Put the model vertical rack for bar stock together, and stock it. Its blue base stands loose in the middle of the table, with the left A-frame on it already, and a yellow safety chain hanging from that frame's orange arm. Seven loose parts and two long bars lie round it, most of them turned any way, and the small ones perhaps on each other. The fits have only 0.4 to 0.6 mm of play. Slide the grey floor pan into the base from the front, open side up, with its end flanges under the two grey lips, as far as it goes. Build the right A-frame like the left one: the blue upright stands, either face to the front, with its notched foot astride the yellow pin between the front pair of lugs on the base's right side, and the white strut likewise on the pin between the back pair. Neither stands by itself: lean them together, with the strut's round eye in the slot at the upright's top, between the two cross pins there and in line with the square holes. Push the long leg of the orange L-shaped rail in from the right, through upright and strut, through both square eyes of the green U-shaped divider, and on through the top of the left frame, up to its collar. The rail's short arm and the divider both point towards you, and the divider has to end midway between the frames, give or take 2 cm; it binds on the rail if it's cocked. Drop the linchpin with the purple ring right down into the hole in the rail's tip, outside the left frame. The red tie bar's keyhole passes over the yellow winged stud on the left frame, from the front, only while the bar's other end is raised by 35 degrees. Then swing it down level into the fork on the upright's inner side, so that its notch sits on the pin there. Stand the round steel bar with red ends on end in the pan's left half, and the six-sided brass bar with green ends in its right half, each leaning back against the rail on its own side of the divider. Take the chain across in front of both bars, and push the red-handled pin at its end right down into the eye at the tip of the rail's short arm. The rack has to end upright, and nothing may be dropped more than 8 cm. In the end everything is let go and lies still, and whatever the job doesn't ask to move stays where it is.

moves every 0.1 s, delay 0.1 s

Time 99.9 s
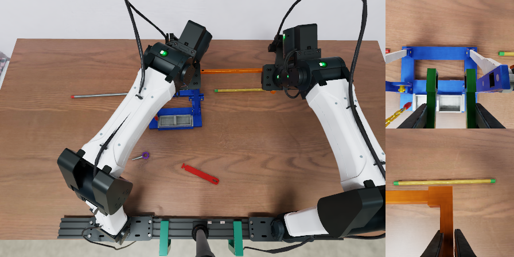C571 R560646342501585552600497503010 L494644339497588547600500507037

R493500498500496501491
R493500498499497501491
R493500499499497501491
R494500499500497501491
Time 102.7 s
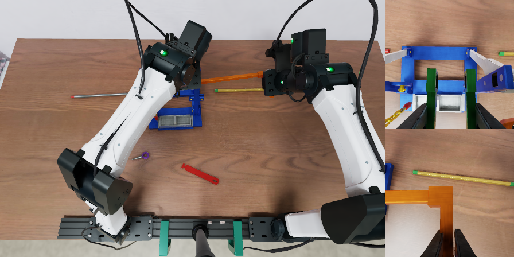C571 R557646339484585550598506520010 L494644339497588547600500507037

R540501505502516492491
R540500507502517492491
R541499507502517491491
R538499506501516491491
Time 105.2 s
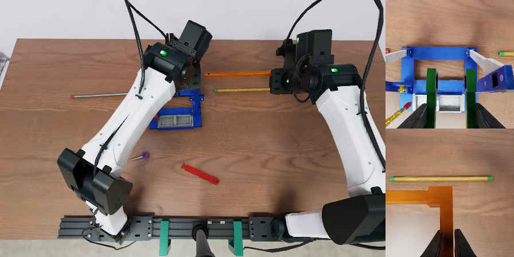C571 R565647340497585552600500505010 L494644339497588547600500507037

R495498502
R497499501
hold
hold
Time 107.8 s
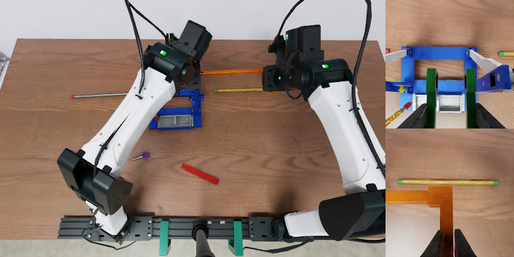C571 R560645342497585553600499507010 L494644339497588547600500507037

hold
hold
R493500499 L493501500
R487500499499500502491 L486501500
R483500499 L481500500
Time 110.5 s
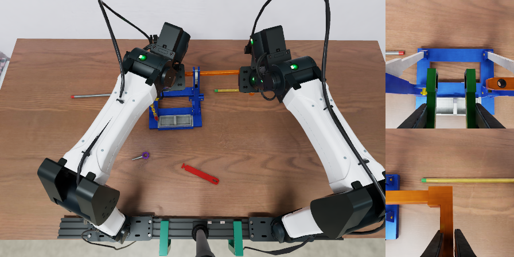C571 R544645340497585552600499506010 L484645339496587549600500507037

L506502497
L506503497
L506503497
L506503497
L506503497
L504503497
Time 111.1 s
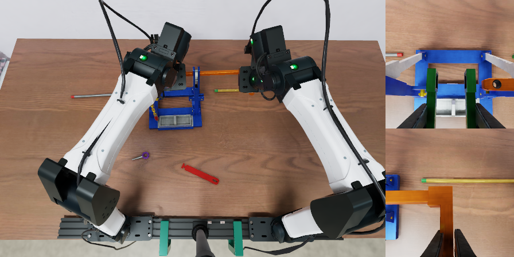C571 R544645340497585552600499506010 L485645339497587549600500506037

L501502498
hold
hold
hold
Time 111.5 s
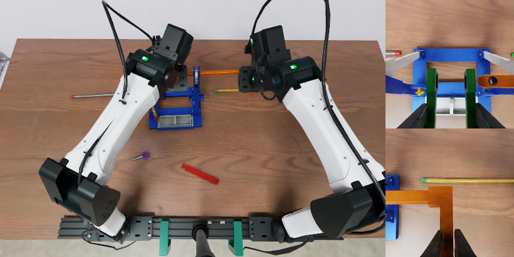C571 R544645340497585552600499506010 L486646339497587549600500506037

L502500500
L505499500
L507499500
L507499502
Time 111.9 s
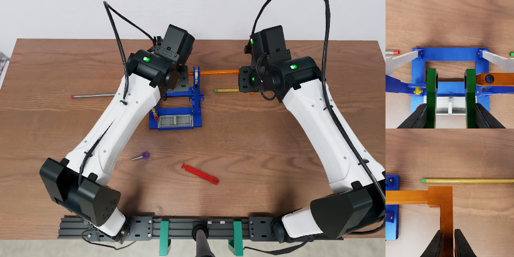C571 R544645340497585552600499506010 L487646338497587549600499506037

L509499503
L513499503499501501490
L517499503
L521501505
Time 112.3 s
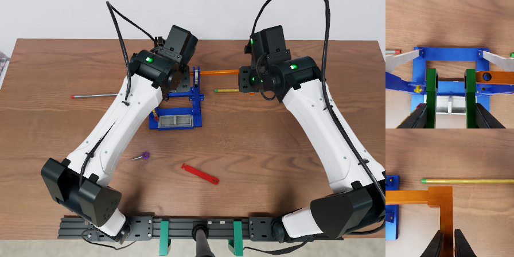C571 R544645341498585553600499506010 L487645338495587549600501508037

L520503506
R500501498 L522504505499503498490
R499501498 L524504504499503498490
R499501498 L525504503498504497490
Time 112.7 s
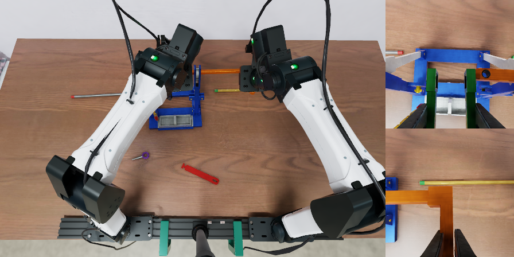C571 R545645341498585553600499505010 L488644338492586550599503510037

R498501498 L528505503498504497490
R498501498 L530505503498505496490
R498501498 L532505503498506496490
R498501498 L532505503498507495490
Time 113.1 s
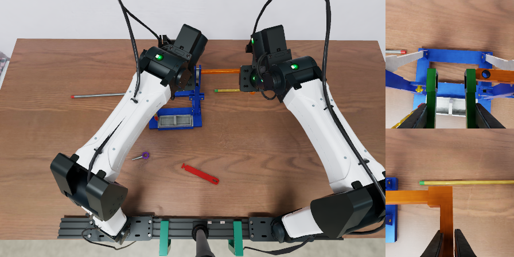C571 R545645341499585553600499504010 L489644338488586550599506513037

R498501498 L532505503498507494490
R498501498 L531505503498507493490
R498501498 L531505503498508493490
R498501498 L531505503498508493490
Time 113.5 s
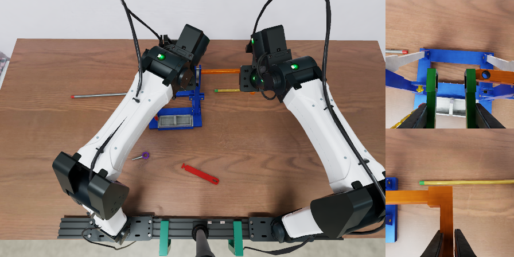C571 R545645341499585553600499504010 L489644338487586550599507514037

R498501498 L531505503498508493490
R498501499 L530505501497508493490
R498501499 L531505501497508493490
R498501499 L531505501498508493490
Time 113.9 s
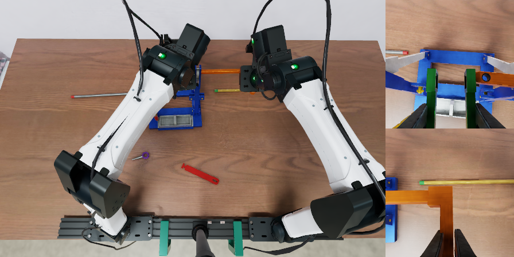C571 R545645341499585553600499504010 L489644339486586550599508514037

R498501499 L530505501498508492490
R498501499 L530505500498508492490
R498501499 L530505500498508492490
L530505500498508492490
L530505500498508492490
L530505500498508492490
L530505500498508492490
L500500500500500500490
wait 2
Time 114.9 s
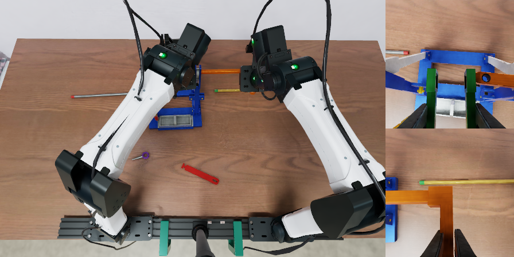C571 R545645341498585553600499504010 L489644339486586550599508514037

L503500500
L503501500
L503501500
L503500500
L503501500
L503500500
L503501500
L502501500
L502501500
L502501500
L502501500
L502501500
L502501500
L502501500
L502500500
L502501500
L501501500499501498490
L499501501499502497490
L499501501499504496490
L497501501499505496490
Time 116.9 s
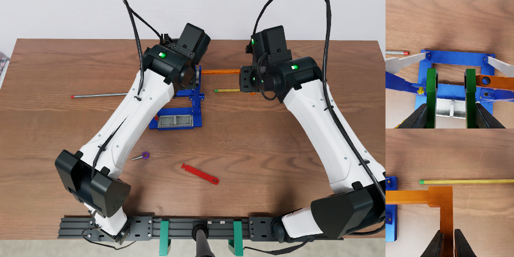C571 R545645341498585553600499505010 L489644340486586550599508514037

L497500498498505496490
L497500497498505496490
L496500497498505496490
L495500497498505496490
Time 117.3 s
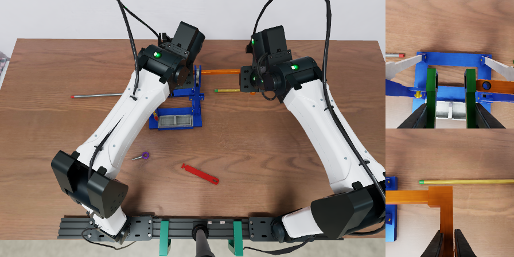C571 R545645341499585553600499505010 L488645340491586550599504510037

L494501496498505496490
L492501496498504497490
L489503495498503498490
L487504495
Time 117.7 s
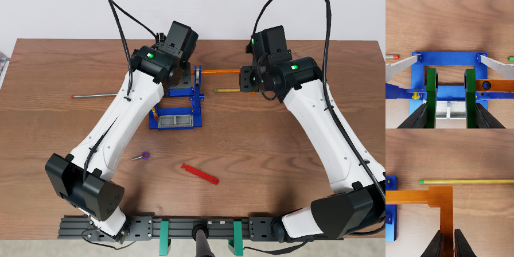C571 R545645341498585553600499505010 L488645340497587550600500506037

L486505495
L485505495
L483505494
L481505493
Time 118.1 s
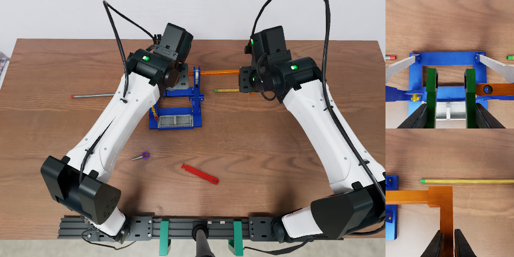C571 R544645340498585553600499506010 L487646340500586550600498504037

R502500501 L482504493498499502490
R503500501 L483503494498499503490
R503499502 L484501495498498503490
R503499502 L484501495498498503490
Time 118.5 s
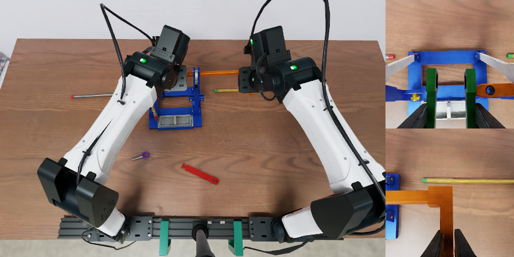C571 R544645340497585552600499507010 L487647340501587550600497503037

R503499502 L484501495498498503490
R503499502 L484501495498498503490
R503499502 L485501496499498504490
R504499502 L488500497499498503490
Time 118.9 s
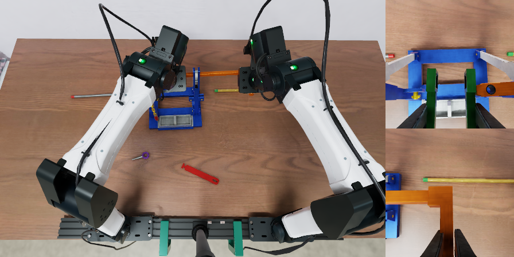C571 R543645340496585552600500508010 L486647339502587549600496502037

R505499503501503499491 L490500498500498503490
R506499503501503498491 L492500500500498503490
R507498503501503498491 L492499501501498502490
R507498503501503498491 L493498502501497502490
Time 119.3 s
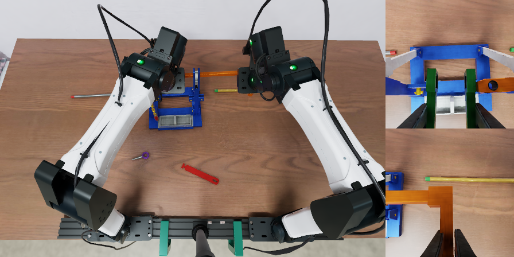C571 R543646340495586551600501508010 L485648338502588548600497502037

R507498503501503498491 L494498502501498502490
R506498503501502498491 L496498502
R506498502 L496498502
R506498502 L497498502
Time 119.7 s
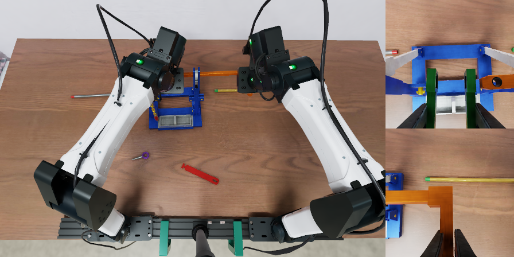C571 R543646340495586551600501507010 L484648338501588548600498502037

R505498501 L497498502
R503498500 L499498501
R502499500 L500498501
L501498501
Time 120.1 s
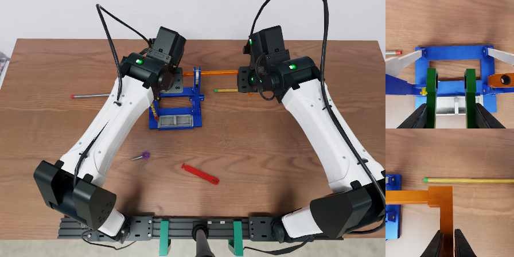C571 R543646340497585552600500507010 L484648338499588548600499503037

L501498501
L501498501
L501498501
L501498501
L501498501
L501498501
L501498501
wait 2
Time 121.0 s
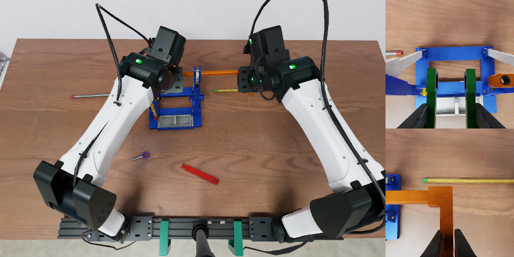C571 R543646340497585552600500507010 L483647338499588548600499503037

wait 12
L503500500
L506498499500499500490
L506499499
L507500500499497501490
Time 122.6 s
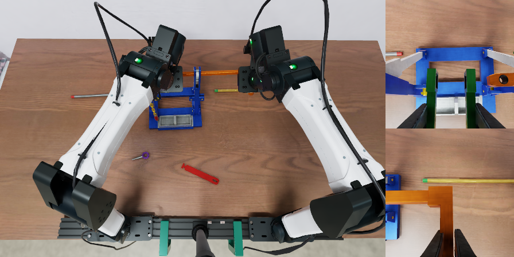C571 R543646340497585552600500507010 L483646338499587549600499504037

L508501500499497501490
L509502501
L507508501
L505512501498499503490
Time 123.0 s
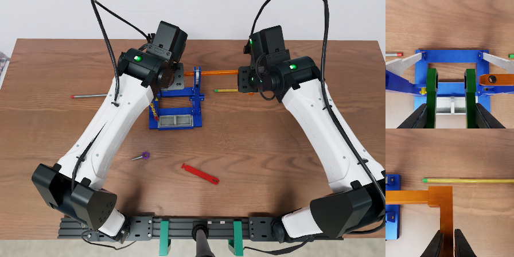C571 R543646340497585552600500507010 L484643338499587550600498506037

L504512501498499503490
L505511501498499503490
L505511501498500502490
L504509501
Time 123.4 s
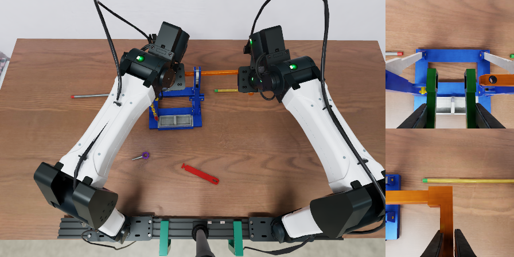C571 R543646340497585552600500507010 L485644338498587549600499507037

L501505500
L500502500
hold
hold
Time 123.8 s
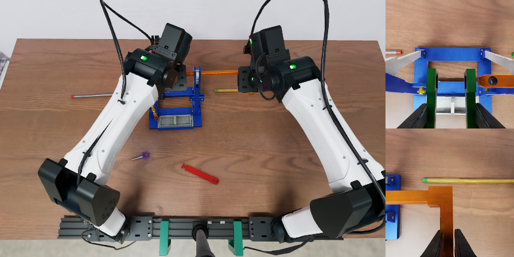C571 R543646340497585552600500507010 L485645338497587548600500507037

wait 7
L502502500
L503502500499500500490
L503502500
L502501500
hold
L500498500
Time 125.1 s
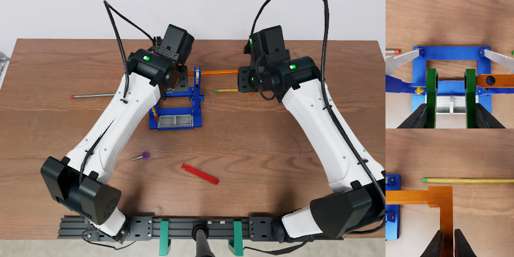C571 R543646340497585552600500507010 L486647338497588548600500506037

L500498500
L500498500
L500498500
L500498500
L500498501
L500497501
L500498501
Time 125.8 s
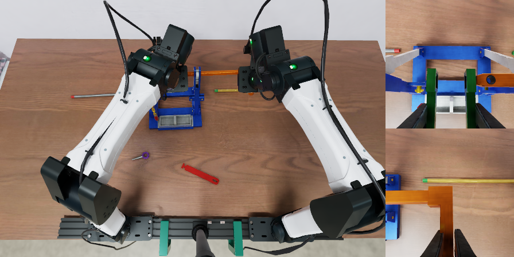C571 R543646340497585552600500507010 L486646338497588547600500507037

hold
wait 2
L502500500
L504499500
L506499501
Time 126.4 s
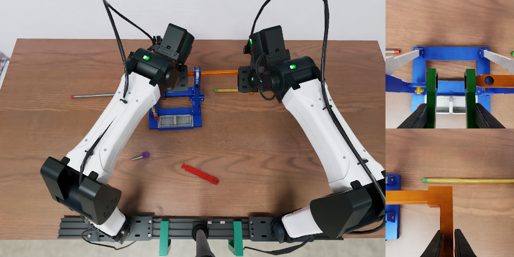C571 R543646340497585552600500507010 L486646338497588548600500507037

L506498501
L504499500
hold
hold
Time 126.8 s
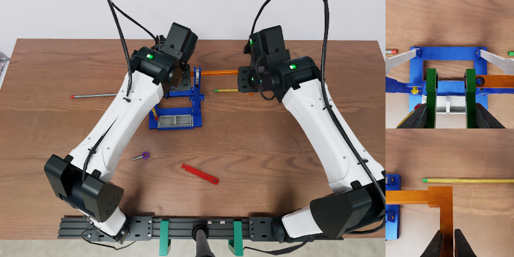C571 R543645340497585552600500507010 L488646338497588547600500506037

hold
hold
L504500500
L507500501
L509500501
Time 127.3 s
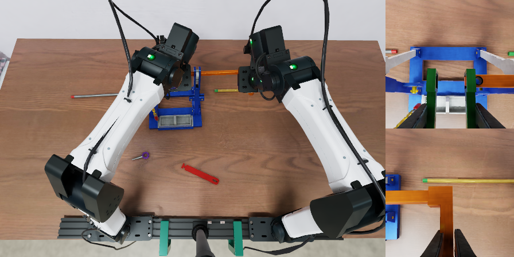C571 R543645340497585552600500507010 L488646338497588548600500507037

L510500501
L509500501
L509500501
L506500500
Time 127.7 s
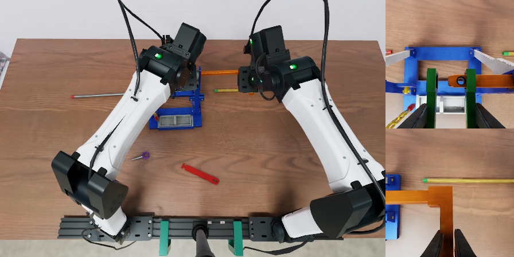C571 R543645340497585552600500507010 L492646339497588548600500506037

L506500500
L506500501
L506500501
L507500501
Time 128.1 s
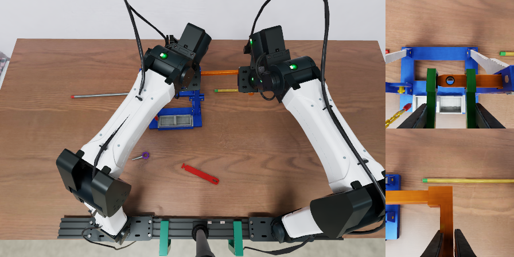C571 R543645340497585552600500507010 L494646339497588548600500506037

L507500501
L506500501
L503500500
hold
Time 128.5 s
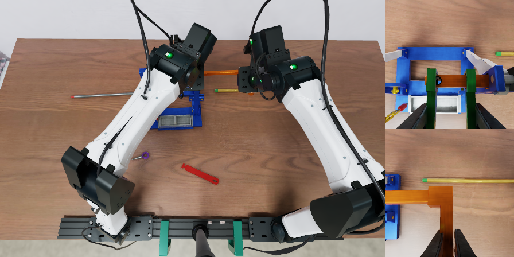C571 R543645340497585552600500506010 L497646339497588548600500506037

hold
hold
L498500501500499499539
L497501501500499499539
L495498497500499499531
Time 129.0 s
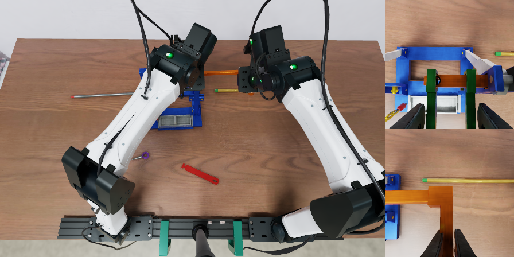C571 R543645340497585552600500506010 L497646339497588548600500507060

L493494494
L494496493501503497500
L496497494502506495500
L498498493502510493500
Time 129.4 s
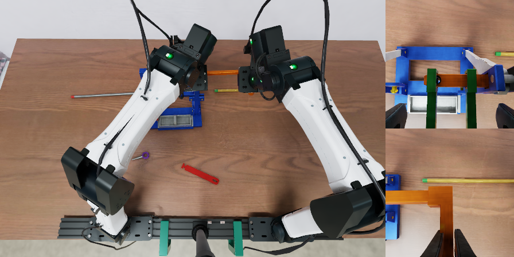C571 R543645340497585552600500506010 L497646339498587548600499506076

L498498493501512493500
L497499492500513493500
L499501492500514492500
L500503492499513493500
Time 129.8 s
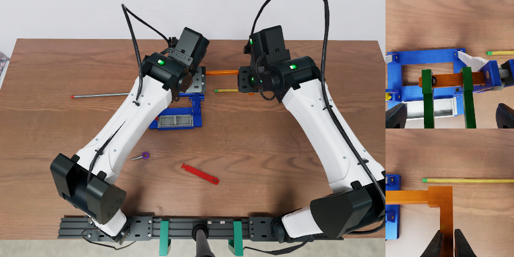C571 R543645340497585552600500506010 L497647339507586551600493498076

L500504493498512494500
L500505493499512494500
L501502496500512493500
L502499498501512492500
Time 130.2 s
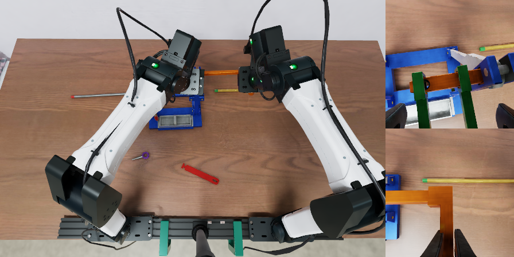C571 R543645340497585552600500506010 L498649339515586549599488489076

L502495498501511493500
L500496495501508495500
L499496493500506496500
L498496494500505497500
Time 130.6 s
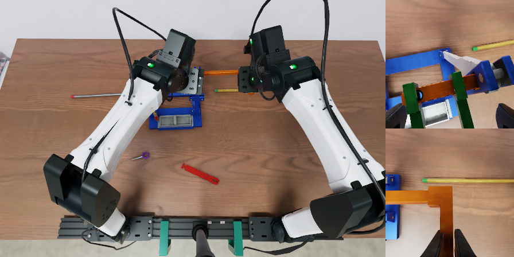C571 R543645340497585552600500506010 L499650340522585548597484483076

L497495494500504497500
L496495494501503497500
L497495495501502498500
L499496497
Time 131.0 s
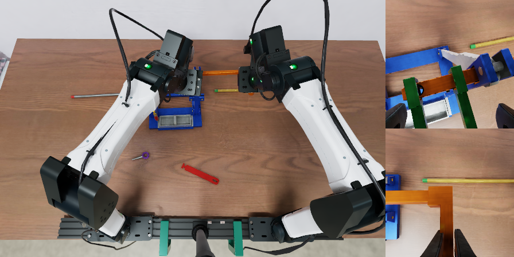C571 R543645340497585552600500506010 L499649339525584548596483480076

hold
hold
hold
hold
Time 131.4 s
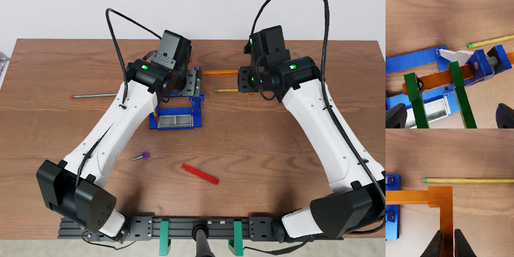C571 R543645340497585552600500506010 L499648338527584548596482479076

hold
hold
R494499500 L500500501500500500476
R488499500500499502491 L500500501500500500476
R484498500 L500500501500500500489
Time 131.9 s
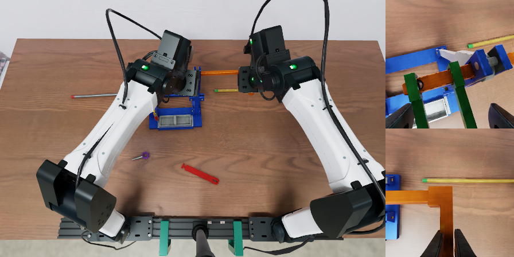C571 R543645340497585552600500506010 L499648338527584548596482479058

R479499500
R475498500
R474498501
R472499502
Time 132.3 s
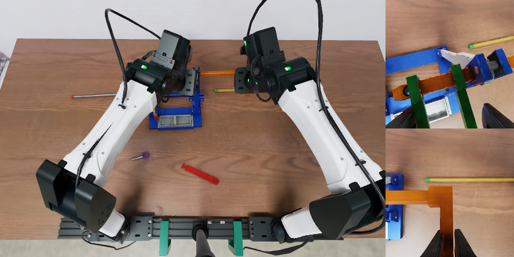C571 R541645340498585552600499506010 L498648339526584548596482479052

R469500504500498502491
R467501504500498503491 L502500500
R467500504500498503491 L502500500
R473500503499498503491 L502500500
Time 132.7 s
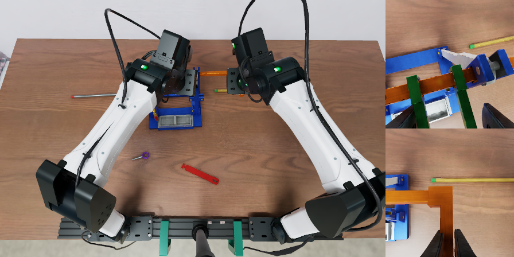C571 R536645339499585553600498505010 L498648339526584548596482479052

R475500504499498503491 L502500500
R476500504500498503491
R474500504500498503491
R476500504500498503491
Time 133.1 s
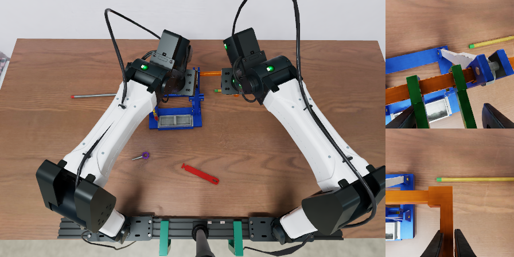C571 R532645339499585553600498505010 L498648339526584548596482479052

R476500504500498502491
R477500504
R476500504
R477500504500499501491
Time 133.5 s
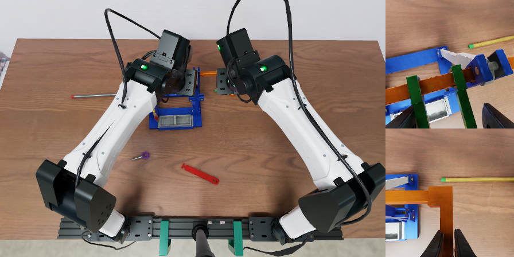C571 R529645339499585553600498505010 L498648339526584548596482479052

R480500504
R483501504
R486501504
R486501504
